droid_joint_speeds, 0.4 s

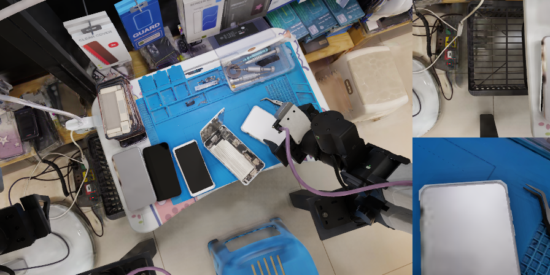R joints 27 59 11 1 -1 -8, 229 -189 59, 60 33 -73, 56 -83 8, 89. L joints 12 60 66 -76 4 11, 208 340 240, 36 -1 -93, -1 -100 0, 77. Camera 156 23 745, 15 -5 -99, -30 -95 0

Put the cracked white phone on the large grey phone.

[-0.21, 0.01, 0.00, -0.01, -0.17, -0.19, 0.00, 0.00, 0.00, 0.00, 0.00, 0.00, 0.00, 0.15]
